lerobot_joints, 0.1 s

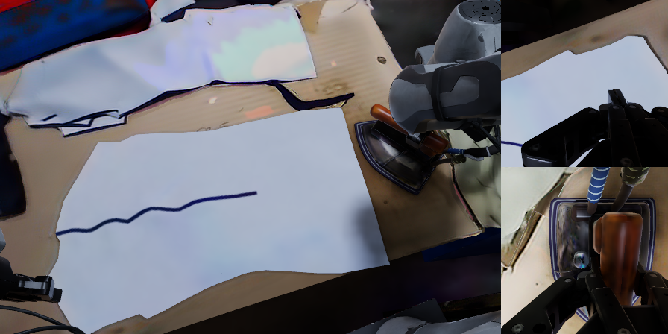R joints 0 4 -26 -147 -9 146 -48, 382 -448 93, -11 -7 -99, -52 85 0, 32. L joints -16 -22 38 -158 0 124 39, 305 311 161, -17 -31 -94, 30 89 -35, 0. Camera 135 23 857, 37 -13 -92, -34 -94 0
{"right_j1.pos": 0.4, "right_j2.pos": 4.2, "right_j3.pos": -25.8, "right_j4.pos": -147.1, "right_j5.pos": -8.9, "right_j6.pos": 146.2, "right_j7.pos": -48.2, "right_grip.pos": 36, "left_j1.pos": -15.7, "left_j2.pos": -22.1, "left_j3.pos": 37.6, "left_j4.pos": -157.7, "left_j5.pos": -0.5, "left_j6.pos": 124.5, "left_j7.pos": 38.9, "left_grip.pos": 0}

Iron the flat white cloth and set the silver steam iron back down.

{"right_j1.pos": 0.4, "right_j2.pos": 3.7, "right_j3.pos": -25.7, "right_j4.pos": -147.1, "right_j5.pos": -10.0, "right_j6.pos": 145.9, "right_j7.pos": -47.0, "right_grip.pos": 81, "left_j1.pos": -15.7, "left_j2.pos": -22.1, "left_j3.pos": 37.6, "left_j4.pos": -157.7, "left_j5.pos": -0.5, "left_j6.pos": 124.5, "left_j7.pos": 38.9, "left_grip.pos": 46}
